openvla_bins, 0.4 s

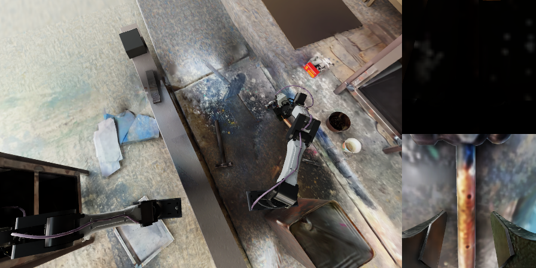R 531 -133 1261, -12 -17 98, 82 -58 0, 60. L -775 415 737, -91 36 22, -31 -92 24, 24. Camera 1271, -1 -31 -95

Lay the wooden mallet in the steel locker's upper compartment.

128 128 128 128 128 128 177 124 132 134 129 131 126 0
